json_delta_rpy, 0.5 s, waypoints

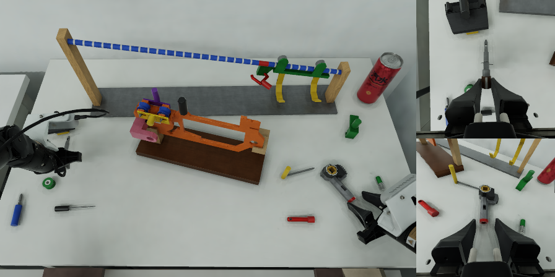R 221 -338 24, 70 37 -62, 54 -83 11, 36. L 303 353 53, 30 3 -95, 8 -100 -1, 18. Camera -4 -7 705, 50 2 -87, 1 -100 -1

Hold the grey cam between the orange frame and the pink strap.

{"right": {"position": {"x": 8.5, "y": 2.1, "z": -2.2}, "rotation": {"roll": 7.5, "pitch": -1.1, "yaw": -1.3}, "grip": 0.40}, "left": {"position": {"x": -0.1, "y": -0.2, "z": -0.2}, "rotation": {"roll": 0.0, "pitch": 0.0, "yaw": -0.1}, "grip": 0.04}}
